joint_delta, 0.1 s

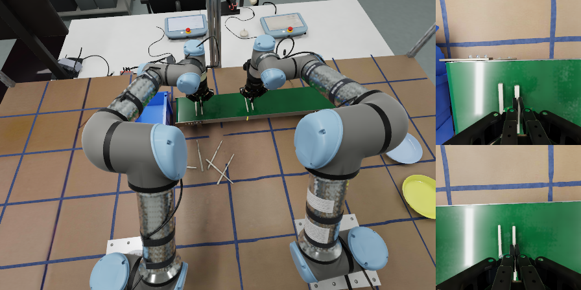R joints 96 -57 80 -115 -88 8, 681 -160 99, 0 0 -100, -1 -100 0, 4. L joints -103 -130 -72 -69 91 -13, 686 85 100, 1 0 -100, 0 -100 0, 6. Camera 9 54 946, 46 -3 -89, -10 -100 -2

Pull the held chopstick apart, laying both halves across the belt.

R499503504493500494496 L500496498504500500494
